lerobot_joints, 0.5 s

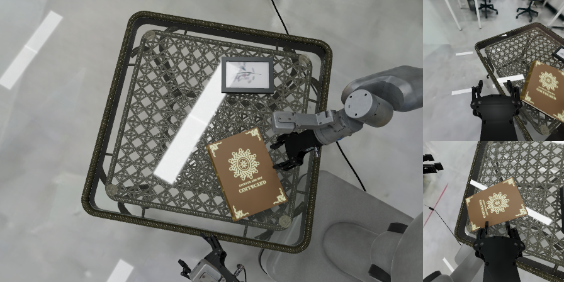R joints 27 46 -46 -114 89 54 -30, 402 -67 101, 37 50 -78, 53 -81 -26, 49. L joints 7 23 2 -125 -31 61 10, 464 237 142, 80 -12 -59, -15 -99 0, 69. Camera 481 136 937, 10 -17 -98, -86 -51 0
{"right_j1.pos": 27.3, "right_j2.pos": 45.5, "right_j3.pos": -46.1, "right_j4.pos": -114.5, "right_j5.pos": 89.1, "right_j6.pos": 54.1, "right_j7.pos": -30.0, "right_grip.pos": 70, "left_j1.pos": 6.9, "left_j2.pos": 23.1, "left_j3.pos": 1.8, "left_j4.pos": -124.8, "left_j5.pos": -31.4, "left_j6.pos": 60.8, "left_j7.pos": 10.3, "left_grip.pos": 100}

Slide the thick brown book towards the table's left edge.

{"right_j1.pos": 28.2, "right_j2.pos": 52.9, "right_j3.pos": -58.4, "right_j4.pos": -121.5, "right_j5.pos": 68.0, "right_j6.pos": 46.9, "right_j7.pos": -10.6, "right_grip.pos": 72, "left_j1.pos": 6.9, "left_j2.pos": 23.1, "left_j3.pos": 1.8, "left_j4.pos": -124.8, "left_j5.pos": -31.4, "left_j6.pos": 60.8, "left_j7.pos": 10.3, "left_grip.pos": 100}
